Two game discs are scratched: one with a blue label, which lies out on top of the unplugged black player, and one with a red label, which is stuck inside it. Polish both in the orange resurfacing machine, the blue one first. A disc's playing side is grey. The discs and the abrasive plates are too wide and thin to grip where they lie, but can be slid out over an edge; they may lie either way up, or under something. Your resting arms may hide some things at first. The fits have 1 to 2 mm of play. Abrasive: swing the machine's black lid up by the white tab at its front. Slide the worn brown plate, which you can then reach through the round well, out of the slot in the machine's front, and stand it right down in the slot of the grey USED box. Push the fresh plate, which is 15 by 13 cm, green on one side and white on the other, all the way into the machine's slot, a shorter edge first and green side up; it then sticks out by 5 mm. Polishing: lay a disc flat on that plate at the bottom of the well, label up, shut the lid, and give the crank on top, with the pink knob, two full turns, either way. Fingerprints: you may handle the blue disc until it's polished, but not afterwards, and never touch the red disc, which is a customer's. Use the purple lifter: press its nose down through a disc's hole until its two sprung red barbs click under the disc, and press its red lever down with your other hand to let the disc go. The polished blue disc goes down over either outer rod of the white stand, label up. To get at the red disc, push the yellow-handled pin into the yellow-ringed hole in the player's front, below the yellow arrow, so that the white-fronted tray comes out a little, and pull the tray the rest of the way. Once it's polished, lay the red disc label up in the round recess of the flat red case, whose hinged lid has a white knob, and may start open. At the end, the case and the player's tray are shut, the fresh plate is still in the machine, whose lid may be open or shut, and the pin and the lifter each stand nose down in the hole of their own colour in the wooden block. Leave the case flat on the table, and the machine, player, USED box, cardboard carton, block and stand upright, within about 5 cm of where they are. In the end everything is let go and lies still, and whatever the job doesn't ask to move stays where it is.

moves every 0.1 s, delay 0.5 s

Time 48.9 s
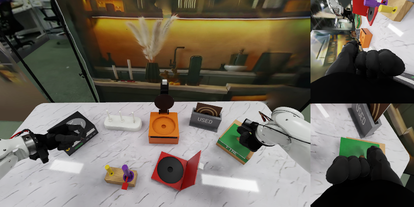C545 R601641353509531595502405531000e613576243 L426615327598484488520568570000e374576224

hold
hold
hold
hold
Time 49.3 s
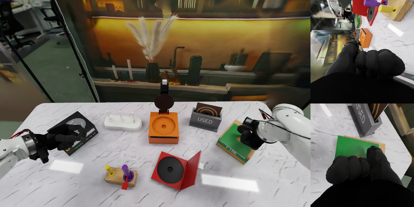C545 R603642355506534594501406534000e612577245 L426615327598484488520568570000e374576224

R500507500
R500513500
R499513499
R499510499
R500508499
R500508499
R494505494
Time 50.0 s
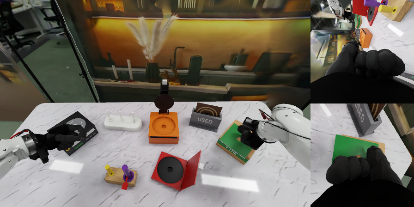C545 R603645355506533594501406533000e611578246 L426615327598484488520568570000e374576224

R488504488
R484505484
R484505483
R490504488
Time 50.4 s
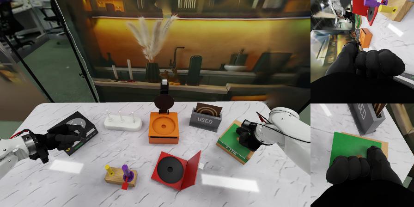C545 R603647355506533594501406533000e611579245 L426615327598484488520568570000e374576224

R495505493
R491494489
R485483483
R480483480503503499514
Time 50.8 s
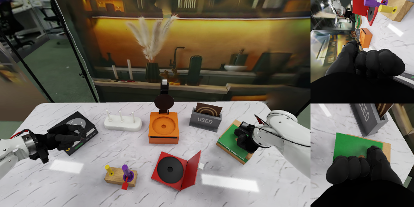C545 R599647352507532594501405532000e612579243 L426615327598484488520568570000e374576224

R478490477506508498507
R473503471506510498508
R473508470507512497506
R479509478505508499500
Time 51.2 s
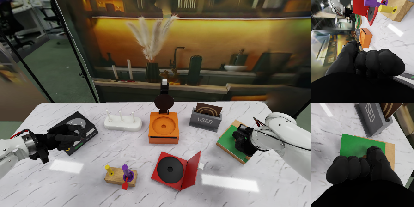C545 R594644347507534594502406534000e613577240 L426615327598484488520568570000e374576224

R476511477504507500509
R478508476507511498508
R477510478504508500500
R481511481504508500508
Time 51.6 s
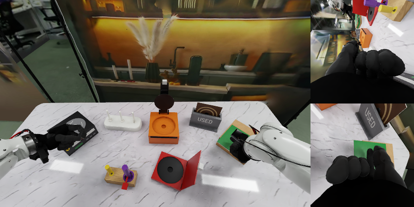C545 R587642339524521595502402522009e614575235 L426615327598484488520568570000e374576224

R485509484506510498508
R482512482504508500505e489516499
R488508489502504501500e495506502
R497507498502503500500
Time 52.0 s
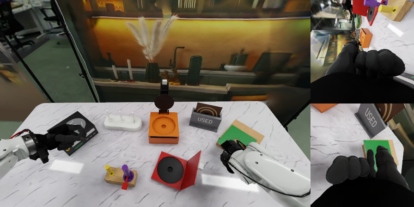C545 R579645331536513592502401513016e611582231 L426615327598484488520568570000e374576224

R502508502503504499500
R503509501502504499500
R502508501501504500500
R502507502502504500500
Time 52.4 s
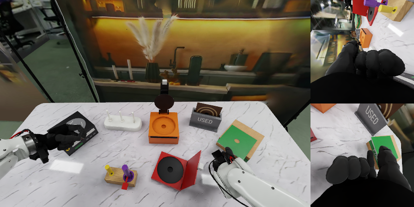C545 R575648325547506588501400506023e606588230 L426615327598484488520568570000e374576224

R503507502502503499500
R503507501502503499500
R502505501
R500503500
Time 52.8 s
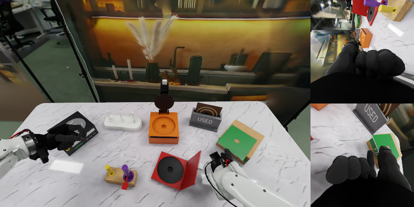C545 R576651326552502586500400503024e604591230 L426615327598484488520568570000e374576224

hold
hold
hold
R505500506
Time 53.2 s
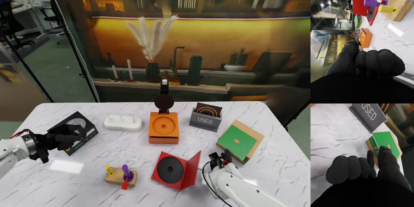C545 R577653327555499583499400500024e602593230 L426615327598484488520568570000e374576224

R510500512
R514498514
R514498512
R512499510
R507499506
R506498504
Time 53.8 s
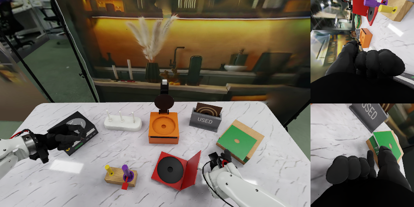C545 R578654329555500584500400500024e602594231 L426615327598484488520568570000e374576224

R506499504
R507499506
R507499506
R507499506
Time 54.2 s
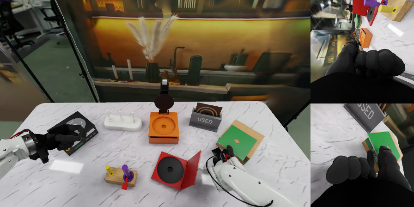C545 R582654332555499583499400500024e602593232 L426615327598484488520568570000e374576224

R506499504
R504499502e504495503
R502499501e504496502
R501499501500499500488
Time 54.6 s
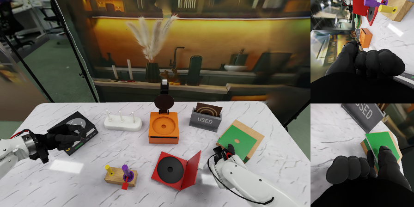C545 R584654334555500584500400500024e603593233 L426615327598484488520568570000e374576224

R501500500500499500488
R501500500500500499495
hold
hold
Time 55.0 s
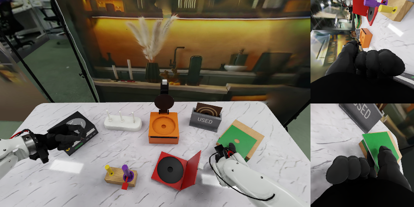C545 R585653335555499583499400500024e603592233 L426615327598484488520568570000e374576224

hold
R500500500500500500487
R500499500500500500487
hold
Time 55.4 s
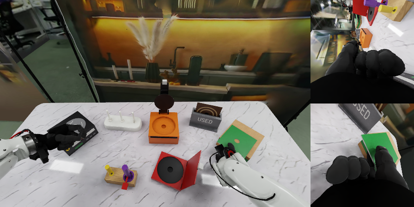C545 R585653335555499584499400500014e603592234 L426615327598484488520568570000e374576224

hold
hold
hold
hold
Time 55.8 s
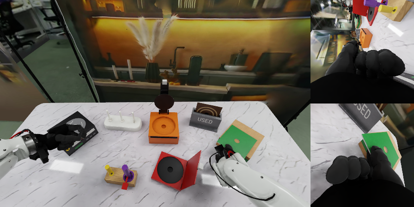C545 R585654335555499584499400500000e604591234 L426615327598484488520568570000e374576224

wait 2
R498488499500499501500
R495476497
R493466503501496507500
R492463509501493513500
R494458514503492513500
R491459514503491513500
R480466512502491512500
R473471510502491510500
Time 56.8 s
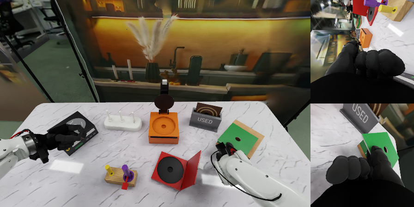C545 R583646335552504585505400501000e607587233 L426615327598484488520568570000e374576224

R466480506502491508500
R467485506502492505500
R464490503501492505500
R478495502501496504500
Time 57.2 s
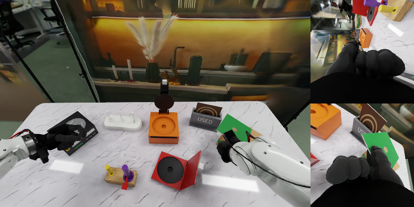C545 R577631340540511591524403501000e612579232 L426615327598484488520568570000e374576224

R477495502501496504500
R469494502500494504500
R463492502501492505500
R476494502501495503500
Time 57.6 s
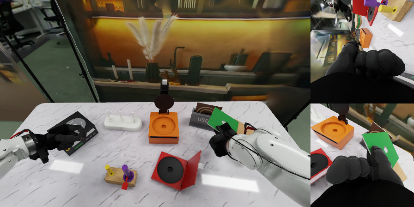C545 R563625342527513595533406503000e612580234 L426615327598484488520568570000e374576224

R476495501501495502500
R468495500501494503500
R463495499501493504500
R463498496501492502500
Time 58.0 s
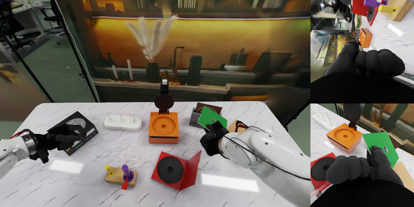C545 R552622342519513597538408505000e609584237 L426615327598484488520568570000e374576224

R463501494502492501500
R469502494501493501500
R471506490501493499500e495505507
R470510487503493496500e494505507
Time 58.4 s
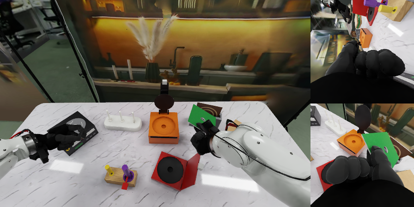C545 R541621342511513599541409507000e606588240 L426615327598484488520568570000e374576224

R473510486502494497500
R475513483501494496500
R477517481502494494500
R477519479501494495500
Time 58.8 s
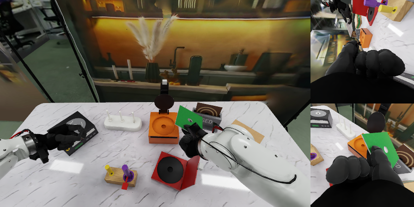C545 R529622340502510599539408509000e602592243 L426615327598484488520568570000e374576224

R480521478502495493500
R482524475502495492500
R481528472501495492500
R488519482500497495500
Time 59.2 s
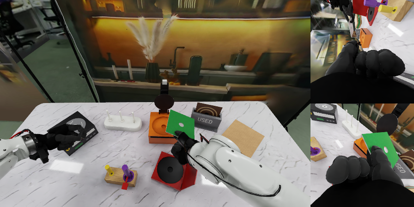C545 R519627334494506600531405508000e599595244 L426615327598484488520568570000e374576224

R488519481500496495500
R487522479503496491500
R484528473501496491500
R487520480500497495500
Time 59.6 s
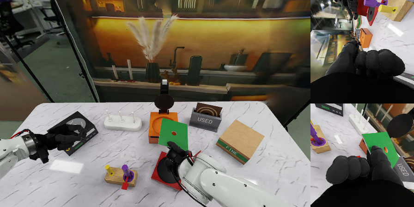C545 R513634325488502599519402504000e596598243 L426615327598484488520568570000e374576224

R490518486500497496500
R491518489501497495500
R492518488500498495500
R493515490500498497500
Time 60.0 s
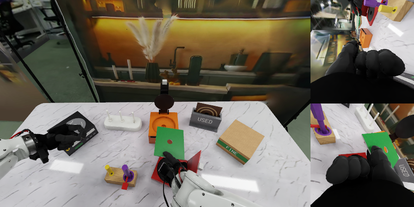C545 R508642318483500599508400501000e593601241 L426615327598484488520568570000e374576224

R495510493
R498509498
R499508502
R499508503500500499500
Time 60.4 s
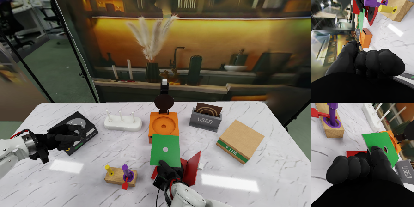C545 R505648314480499598501400499000e590603240 L426615327598484488520568570000e374576224

R499507503
R499506504
R499507503e496503495
R499504502e496503494
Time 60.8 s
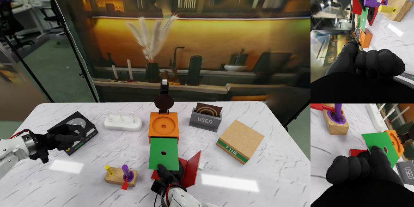C545 R504652313478500598500400500000e589604240 L426615327598484488520568570000e374576224

R500503500
hold
hold
hold
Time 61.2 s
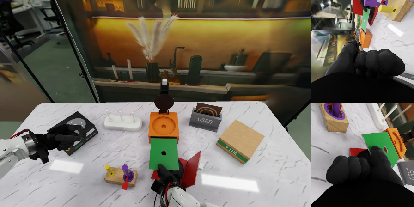C545 R504654314478499598499400499000e588605240 L426615327598484488520568570000e374576224

hold
hold
hold
hold
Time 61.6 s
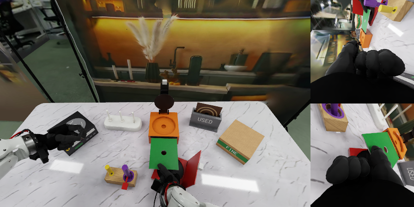C545 R504655314478499598499400499000e587605239 L426615327598484488520568570000e374576224

R500500501
R500501502
R500501503
R500501503499499500500
R500500507
R501499511
R502499514
R501498515
R501498519
R502499521
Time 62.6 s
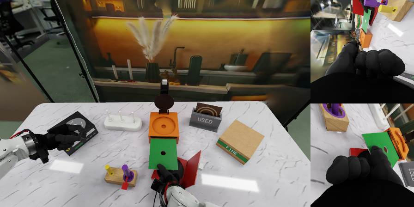C545 R503656315477501597499400501000e587606240 L426615327598484488520568570000e374576224

R502499524
R502499525e493503507
R502499524e493503506
R502499519
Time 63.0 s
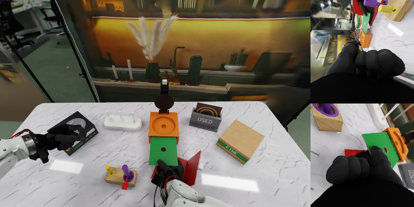C545 R504656321477501597499400501000e586606242 L426615327598484488520568570000e374576224

R502499516
R501499510
R501499508
R501500508
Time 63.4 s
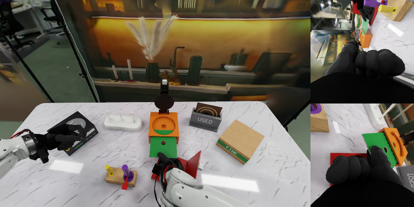C545 R504656330477500597499400500000e584606245 L426615327598484488520568570000e374576224

R501500509
R501499509
R501499509
R501499509
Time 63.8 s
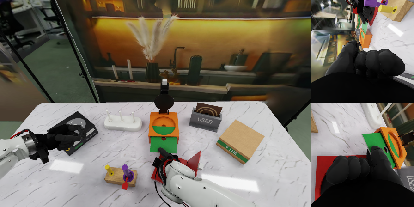C545 R504655334477500597499400500000e583607247 L426615327598484488520568570000e374576224

R501500506
R500500503
hold
hold
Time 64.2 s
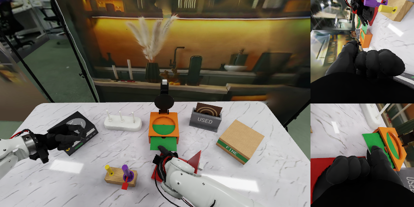C545 R504655337477500597499400500000e582607249 L426615327598484488520568570000e374576224

hold
R501499500500500500514
R500499500500500500512
R500500500500500500507
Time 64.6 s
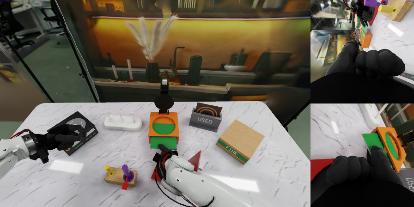C545 R504655339478500597499400500000e581607249 L426615327598484488520568570000e374576224

hold
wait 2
R500500500500500500513
R500500500500500500513
R500500500500500500507
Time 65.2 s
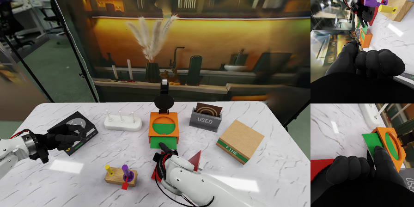C545 R504655339478500597499400500009e581607249 L426615327598484488520568570000e374576224

hold
hold
hold
hold
R502500488
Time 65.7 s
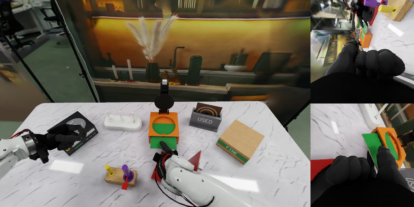C545 R504655339478500597499400500021e582607249 L426615327598484488520568570000e374576224

R504500475
R504502470499501501500
R503502472499502503500
R503498483499507507491
R503497491498511511491
R503495497499512513490
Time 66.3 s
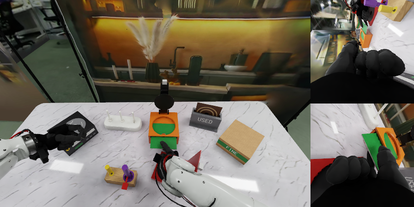C545 R505655335478499598499400499021e583606247 L426615327598484488520568570000e374576224

R504494499499513514494
R503496505498511511493
R502497511499507507500
R502498520500504503500
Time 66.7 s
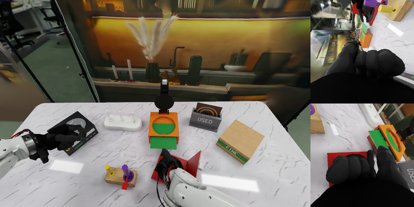C545 R507654328488499599509400500015e585607241 L426615327598484488520568570000e374576224

R502499527
R502497531
R503497530
R502498524
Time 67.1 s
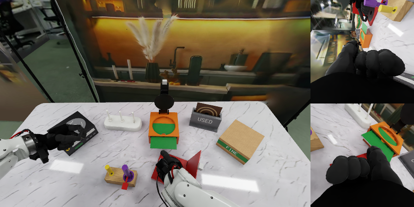C545 R508652330502500600525403500000e583608239 L426615327598484488520568570000e374576224

R501498519
R501499515
R501499513
R501500508
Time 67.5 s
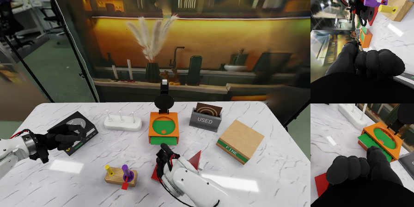C545 R509652340504501600525403500000e580609244 L426615327598484488520568570000e374576224

R500500503
R500497494
R500495489
R499496486
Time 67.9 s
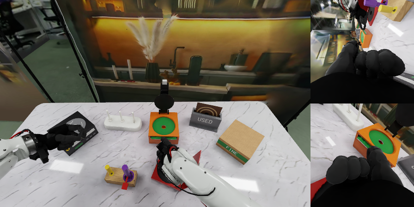C545 R509652347504500600525403499000e578609247 L426615327598484488520568570000e374576224

R499499490
R499500492
R500499492
R499499491
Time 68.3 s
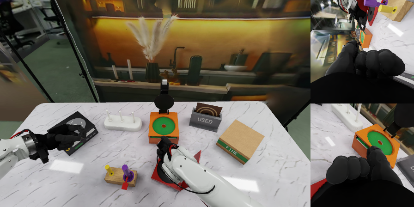C545 R509650346504500600525403499000e578609247 L426615327598484488520568570000e374576224

R499499491
R500498491
R500499492
R500500495
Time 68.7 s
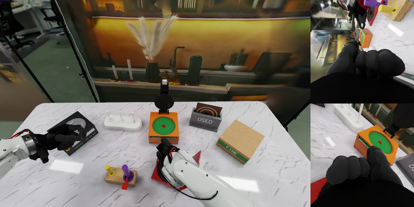C545 R509649343504500600525403499000e579609245 L426615327598484488520568570000e374576224

R500501497
R500501498
hold
hold
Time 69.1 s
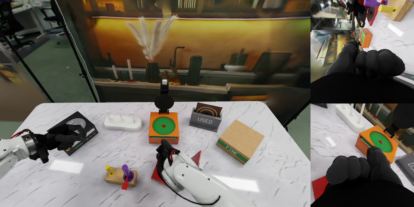C545 R509648340504500600525403499000e580609244 L426615327598484488520568570000e374576224

hold
hold
hold
L488507506496498503500
L477514512493497505500
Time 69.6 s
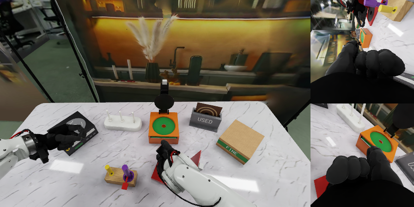C545 R509648339504500600525403499000e580609244 L426615327598484488520568570000e374576224

L471517516492496507500
L480511511495497505500
L480509511495498504500
L475514514493497506500
L471515518492495507500
L483508511496497504500
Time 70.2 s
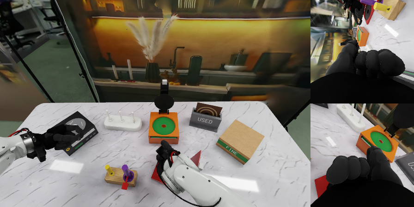C545 R509648339504500600525403499000e580609244 L419620331599489493513575565000e374576227

L483506513495497505500
L477511518491496507500
L479507518492496506500
L481502521491495507500
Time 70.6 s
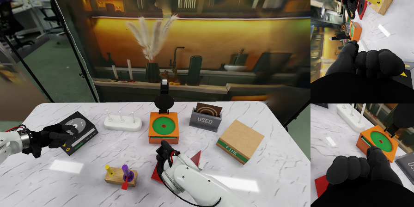C545 R509648339504500600525403499000e580609243 L410625336600497498504582557000e374576232

L478503525488494510500
L479498530488494511500
L482496531488494511500
L489499532487493511500
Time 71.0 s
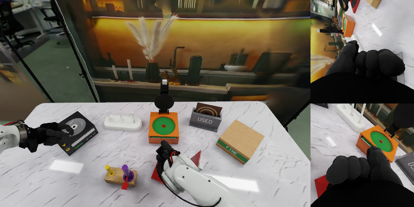C545 R509648339504500600525403499000e580609243 L402629341600505503494587548000e375576239

L494503532487493510500
L502508530488494509500
L506511526490495508500
L508510520492496506500
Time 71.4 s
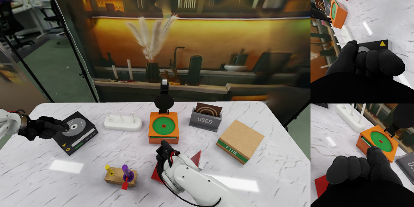C545 R509648339504500600525403499000e580609243 L392631351597523509476593529000e378575251

L506508515494497505500
L504508511495498504500
L504507509495498503500
L503505508496498503500
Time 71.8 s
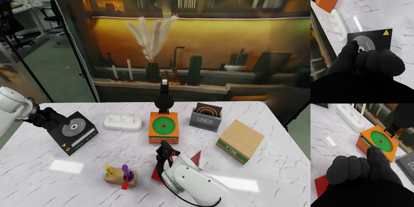C545 R509648339504500600525403499000e580609243 L391636362592539512460591509000e384574267

L503504507497498503500
L503504505498499502500
L503505505498499502500
L502505505497499502500
